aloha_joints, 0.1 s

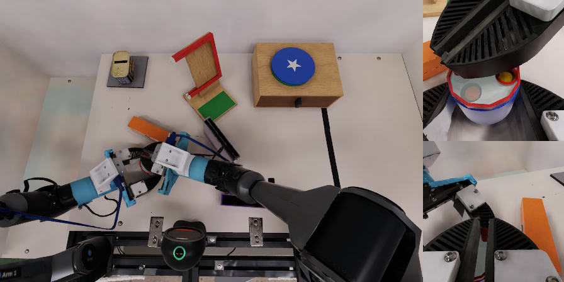R joints 49 114 -47 -30 -45 15, 253 154 70, 28 90 -33, 96 -29 0, 9. L joints 20 100 -11 85 -59 -7, 230 155 19, 44 -75 -50, -86 -51 0, 64. Camera 142 -26 585, 28 1 -96, 0 -100 -1
[0.353, 1.749, -0.195, 1.478, -1.034, -0.117, 0.68, 0.863, 1.996, -0.827, -0.531, -0.788, 0.255, 0.09]

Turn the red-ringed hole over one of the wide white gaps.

[0.353, 1.754, -0.191, 1.480, -1.012, -0.116, 0.55, 0.839, 1.989, -0.803, -0.543, -0.801, 0.255, 0.03]
